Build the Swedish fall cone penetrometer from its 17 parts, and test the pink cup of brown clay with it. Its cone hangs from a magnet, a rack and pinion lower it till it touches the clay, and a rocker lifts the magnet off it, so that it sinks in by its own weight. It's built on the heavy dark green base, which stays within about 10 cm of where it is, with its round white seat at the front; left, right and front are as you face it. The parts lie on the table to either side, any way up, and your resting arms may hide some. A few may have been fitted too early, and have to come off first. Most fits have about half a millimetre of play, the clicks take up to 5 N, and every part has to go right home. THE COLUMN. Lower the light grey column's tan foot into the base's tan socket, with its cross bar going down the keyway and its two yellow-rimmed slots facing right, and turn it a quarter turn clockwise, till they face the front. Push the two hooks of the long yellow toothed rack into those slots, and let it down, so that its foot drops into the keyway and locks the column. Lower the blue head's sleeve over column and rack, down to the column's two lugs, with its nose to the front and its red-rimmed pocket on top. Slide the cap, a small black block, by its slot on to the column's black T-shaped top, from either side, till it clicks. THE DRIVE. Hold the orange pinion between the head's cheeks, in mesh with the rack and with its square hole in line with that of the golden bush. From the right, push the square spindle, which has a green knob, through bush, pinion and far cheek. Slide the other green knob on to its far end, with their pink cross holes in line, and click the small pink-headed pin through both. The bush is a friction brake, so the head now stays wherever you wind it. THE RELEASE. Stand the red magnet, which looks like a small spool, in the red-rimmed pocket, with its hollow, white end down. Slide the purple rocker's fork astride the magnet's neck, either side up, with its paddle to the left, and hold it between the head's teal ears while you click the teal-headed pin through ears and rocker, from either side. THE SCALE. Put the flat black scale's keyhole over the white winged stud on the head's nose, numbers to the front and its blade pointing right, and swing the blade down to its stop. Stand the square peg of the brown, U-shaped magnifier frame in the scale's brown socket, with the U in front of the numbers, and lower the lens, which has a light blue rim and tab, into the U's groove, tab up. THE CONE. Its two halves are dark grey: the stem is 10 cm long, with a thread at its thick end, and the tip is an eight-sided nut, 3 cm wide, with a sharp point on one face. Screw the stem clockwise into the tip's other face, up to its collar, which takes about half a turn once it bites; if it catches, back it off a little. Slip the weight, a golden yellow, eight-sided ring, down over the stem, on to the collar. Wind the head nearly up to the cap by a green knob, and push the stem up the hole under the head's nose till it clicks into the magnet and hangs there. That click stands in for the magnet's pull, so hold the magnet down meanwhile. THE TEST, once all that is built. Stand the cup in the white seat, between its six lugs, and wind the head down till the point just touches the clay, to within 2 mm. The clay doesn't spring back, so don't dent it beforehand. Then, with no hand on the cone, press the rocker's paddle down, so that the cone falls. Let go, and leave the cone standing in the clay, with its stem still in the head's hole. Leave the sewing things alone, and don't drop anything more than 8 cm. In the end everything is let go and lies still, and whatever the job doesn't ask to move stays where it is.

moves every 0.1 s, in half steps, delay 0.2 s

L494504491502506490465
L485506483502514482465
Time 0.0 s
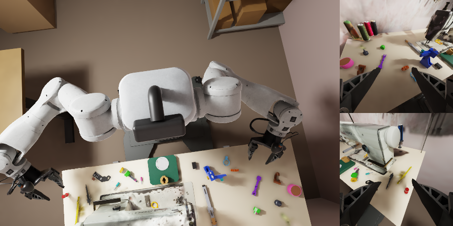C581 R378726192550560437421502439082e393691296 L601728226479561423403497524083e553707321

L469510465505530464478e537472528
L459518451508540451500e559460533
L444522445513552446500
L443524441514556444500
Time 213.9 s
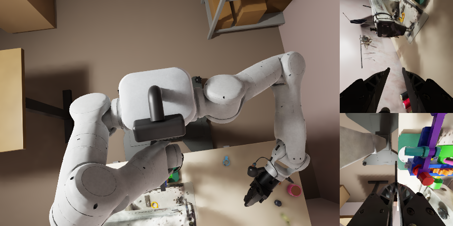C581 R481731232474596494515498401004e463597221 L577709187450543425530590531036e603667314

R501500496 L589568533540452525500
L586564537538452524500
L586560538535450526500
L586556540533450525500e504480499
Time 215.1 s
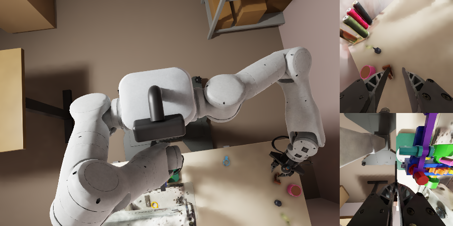C581 R481731230474596493515497401004e464596223 L630745211492581441420530552036e604661315

L527530506507480508500
L512518492502492502500
L502508490
L503502496
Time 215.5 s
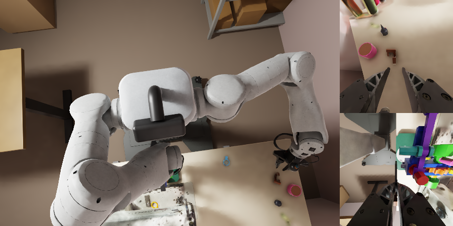C581 R481731230474596493515497401004e464596223 L639751215496584446408518535036e606660312

L502498498
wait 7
R500500498
R501500496500500502498
R502498492
R502500492
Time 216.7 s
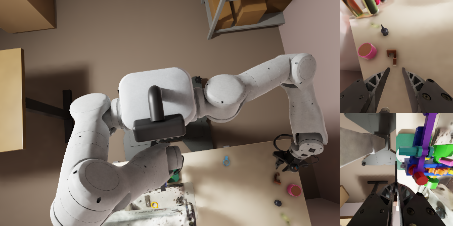C581 R481731230474596493515497401004e464596223 L639752214496584445408518534036e606660311

R502500492
R499500494
R500500492
R499500494
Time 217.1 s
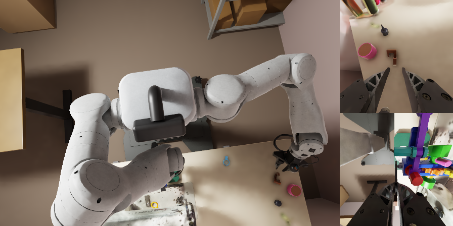C581 R481731228473596493515497401004e464596223 L639752214496584445408518534036e606660311

R501500494e505496505
R502500492e507496508
R502498488
R502498490
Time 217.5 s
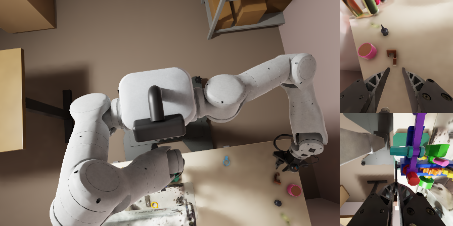C581 R481731227473596493515497401004e464596223 L639752214496584445408518534036e606660311

R500500492
R500500492
R502500492
R502500492
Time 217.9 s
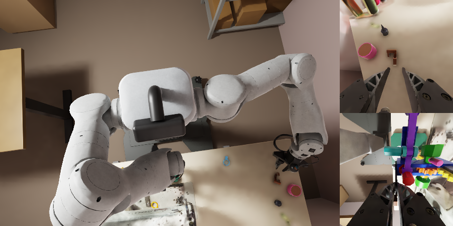C581 R482731225473596493515497401004e464596223 L639752214496584445408518534036e606660311

R501500494
R501500494
R501500494
R501500494
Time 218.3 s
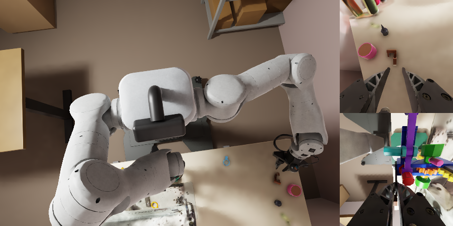C581 R482731225473596494515498401004e463596222 L639752214496584445408518534036e606660311

R501500494
R501500494
R501500494
R501500494
R501500494
R501500494
R501500494
R501500494
R501502496501500494498
R501504496502498488498
R499508496505498477498
R497512493509498469498
R495512495509498465498
R499514496510498461498
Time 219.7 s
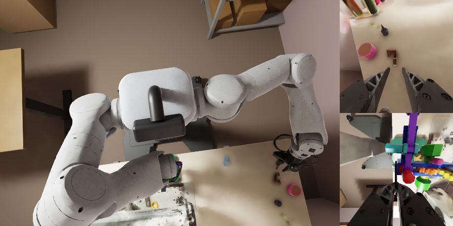C581 R482732225485599497516499401004e455596220 L639752214496584445408518534036e606660311

R501516496511500459498
R503516496511502459498
R503516496509504457497
R503516496507504455497
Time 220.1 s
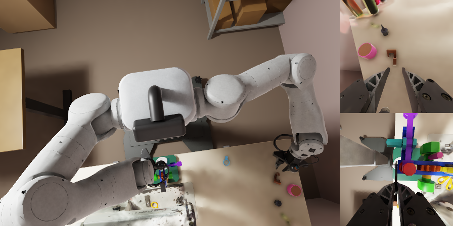C581 R482734225513599505519502402004e436599216 L639752214496584445408518534036e606660311

R505516497507506455497
R504516499507506457497e411560496
R504514499507506458497e416566499
R504514499507506458498
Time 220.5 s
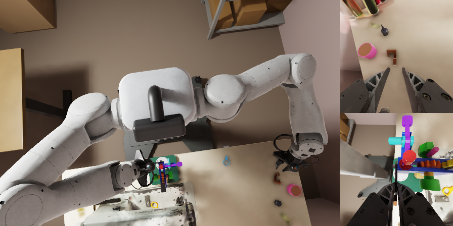C581 R484737225545589510519501402004e418607215 L639752214496584445408518534036e606660311

R506514499504506460498
R506514499503506464498
R508512500503504464498
R509512498504504462498
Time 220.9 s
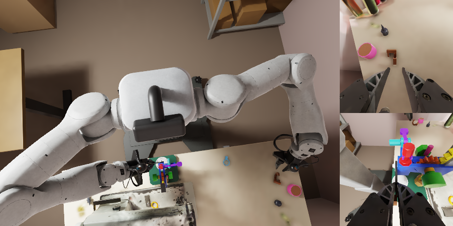C581 R485739225569571511517499401004e404621215 L639752214496584445408518534036e606660311

R511510498505502458498e457590509
R513510499507502458498e463596509
R515508499507502458498
R515508499506500460498
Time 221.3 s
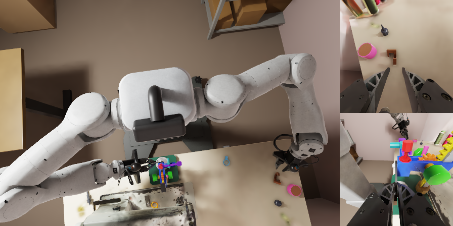C581 R487741226587548512516497401004e397637215 L639752214496584445408518534036e606660311

R510506500504500470498
R508506500504500480498e489554514
R507504497502500492498e487530516
R503500495
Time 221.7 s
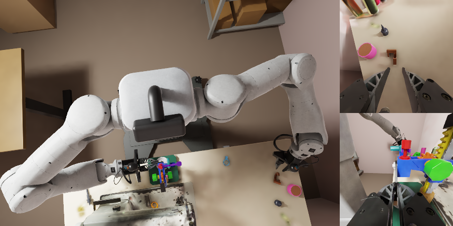C581 R490742226596525514516497401004e395652215 L639752214496584445408518534036e606660311

R501500494
R501500494
R501500494
R501500494
R501500496
R501500496
R501500496
R501500496
R501500496
R501500496
R501500496
R501500496500500500518 L501504496
R500500498500500500518 L499508494
R500500500500498500513 L498518489
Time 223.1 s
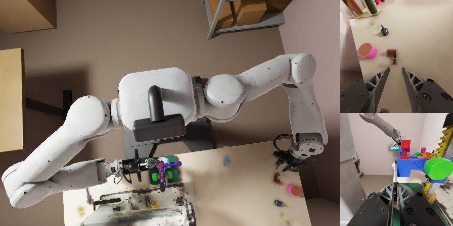C581 R490742226596523515516497401004e393655217 L639752214496584445408518534036e606660311

R499498506e484510519 L497524485502500498500
R495498505e476510528 L497526483
R492496500 L498524481
R480496500 L499520487
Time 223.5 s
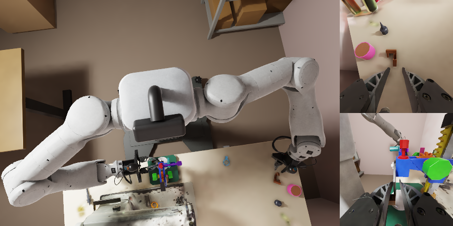C581 R490742226596524515517497401020e392655218 L639755212496584446408518534036e608660308

R470492498 L500514490
R454492494e463492548 L499508494
R444488492e455492560 L501506496
R439486487
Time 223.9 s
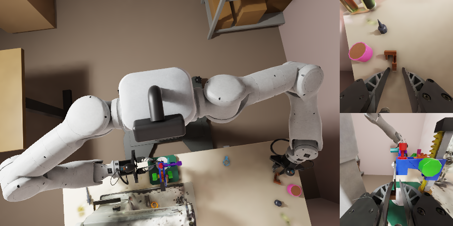C581 R485741225596523515516497401020e388654223 L638759209496584446408518534036e610658302

R439484487
R451490492
R466494495e478502545
R484498499e483508533
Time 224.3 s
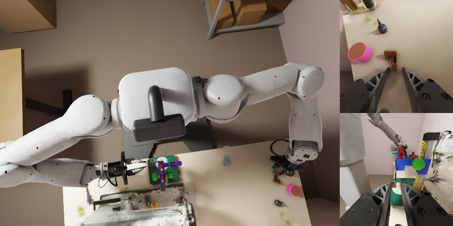C581 R474738223596523515516497401020e381652233 L638760209496584446408518534036e610658301

R494500499
L500500500500500500464
R497500504 L500500500500500500464
R497500504 L500500500500500500478
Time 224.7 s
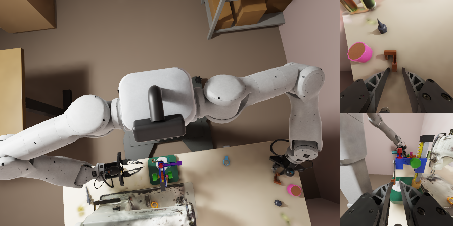C581 R471737223596523514516497401020e379652237 L638760209496584446408518534029e610658301

L500500500500500500492
L500500500500500500492
L500500500500500500492
hold
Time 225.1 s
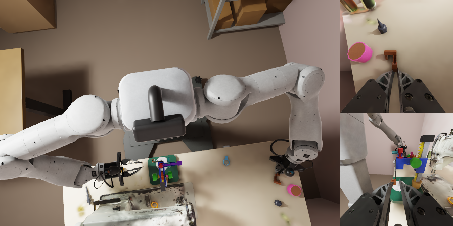C581 R471737223596523515516497401020e379652237 L638760209496584446408518534009e610658301

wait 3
L500498500
L500496500
L500486500
L498478502
L498470500
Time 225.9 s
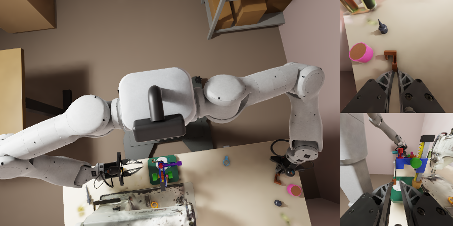C581 R471737223596523515516497401020e379652238 L639759209497584446408518534009e610658302

L498466502
L498472502
L498478502
L498490502
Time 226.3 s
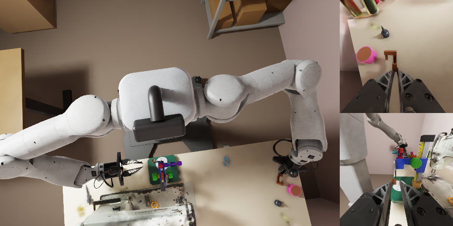C581 R471737223596523515516497401020e379652238 L639753209496584446408518535009e609659305

hold
hold
hold
L483500505502504502492
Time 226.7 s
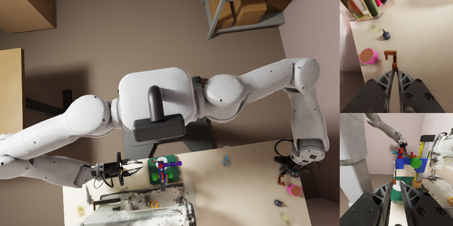C581 R471737223596523515516497401020e379652238 L639751209496584446408518534009e608659307

L470500508502506502492
L440500514503512507492
L414500521504518511492
L397500525504522511492
L392502528502522511492
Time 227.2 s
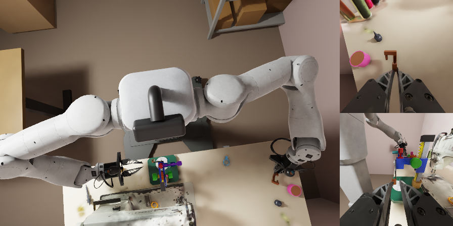C581 R471737223596523515516497401020e379652238 L630751211490585448410514541009e607659309

L388502528501522513492e494482519
L388500528503522515492e498476512
L387502531503524513492
L386500529501524513492
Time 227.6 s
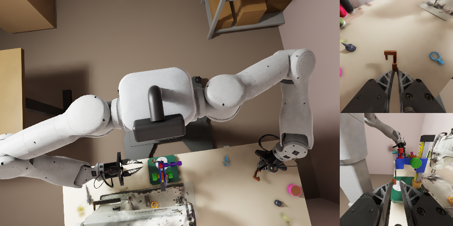C581 R471737223596523515516497401020e379652238 L608751216475584452416506555009e605658314

L388500530501524515492
L386502529501524515492e505482495
L388502530501522515492e509478488
L385502533501524515492
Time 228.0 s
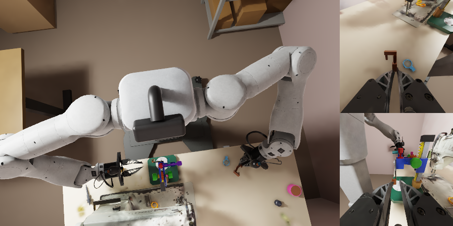C581 R471737223596523515516497401020e379652238 L588751220461582457425499567009e604656316

L385502531501524515492
L385502531499524514492
L386500529499524514492
L385500531499522516492e524486444
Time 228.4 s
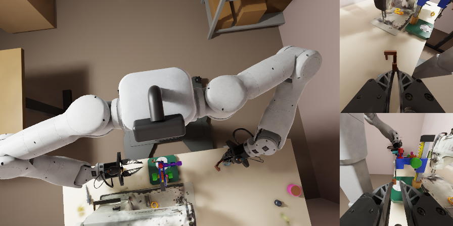C581 R471737223596523515516497401020e379652238 L563751226446576465439492579009e606653312

L384498529497524516492e528484426
L384502537501524516492
L382502537501524516492
L384502535499524516492
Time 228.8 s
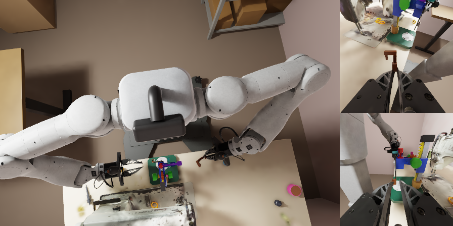C581 R471737223596523515516497401020e379652238 L543751230435570471451490586009e610651303

L382500535499524516492
L384500537499524516492
L383498541496524518492e487540389
L384498539496524518492e477554403
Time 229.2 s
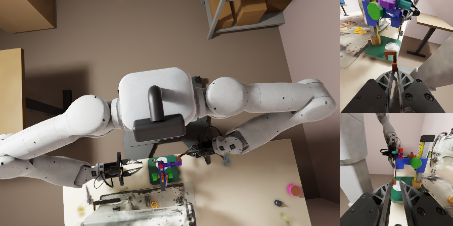C581 R471737223596523515516497401020e379652238 L518750236423560481467487593009e613653279

L395490523491520523492
L407480503486518526492
L431474479478512528492
L444466464473508529492
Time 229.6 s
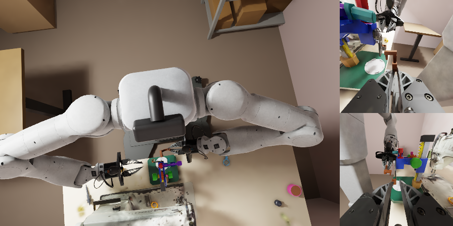C581 R471737223596523515516497401020e379652238 L496748240413547489482490598009e609661260

L468486469479504520492
L478500477487504514492e484532488
L490514490494502507492e490526498
L496516497
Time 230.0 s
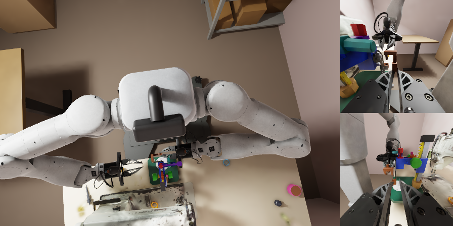C581 R471737223596523515516497401020e379652238 L487743234405529488488503599009e604667252

L500512502
hold
hold
hold
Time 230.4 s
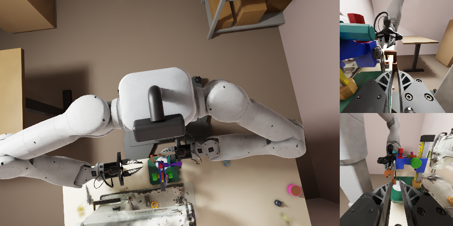C581 R471737223596523515516497401020e379652238 L486745233405527488488504599009e603671252

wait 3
L500502500
L502504500
L502504500
L502506500
L502508500
L502506500
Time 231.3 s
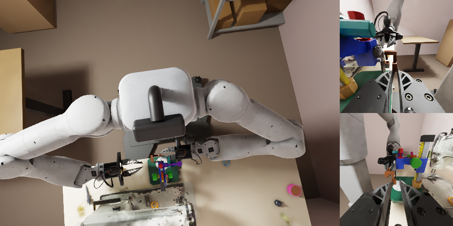C581 R471737223596523515516497401020e379652238 L486746233405527488488504599009e603671251

hold
hold
hold
hold
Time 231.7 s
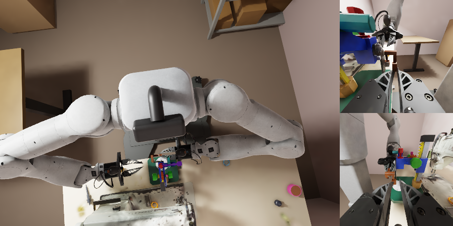C581 R471737223596523515516497401020e379652238 L486747233405527488488504599009e603671251

L500502500
L500502498500502498492
L500506498
L500508498
L500508500
L502508500
L502506500
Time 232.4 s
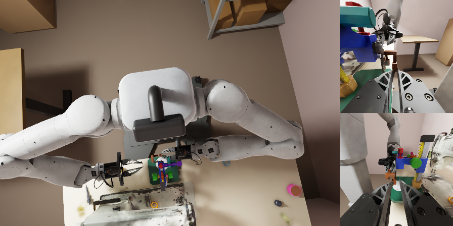C581 R471737223596523515516497401020e379652238 L487748233405528488489504599009e602672251

L500508500
L500508500
L500508500
L500508500
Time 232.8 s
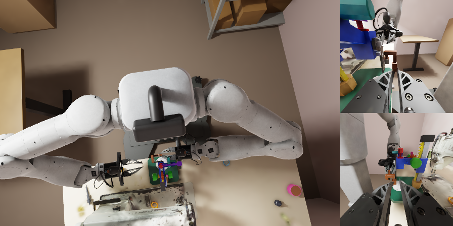C581 R471737223596523515516497401020e379652238 L487749233405528488489504599009e602672250

L500506500
L500506500
L500506498
L500508498
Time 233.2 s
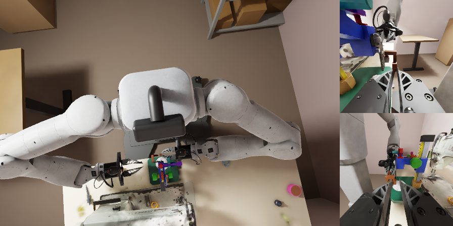C581 R471737223596523515516497401020e379652238 L487750233405528488489504599009e601673250

L500504500
L500504500
L500506500
L500506498
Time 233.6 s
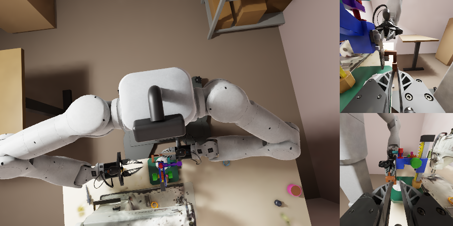C581 R471737223596523515516497401020e379652238 L487751233405528488489504599009e601674250

hold
hold
hold
L500500500500500500517
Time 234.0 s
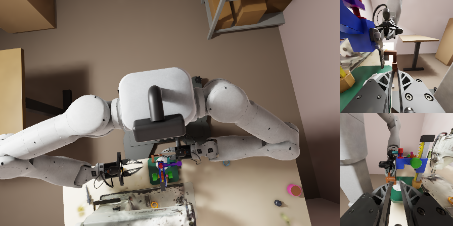C581 R471737223596523515516497401020e379652238 L487752233405528488489504599009e601674250

L500500500500500500517
L500500500500500500513
hold
L506498501
L514496503
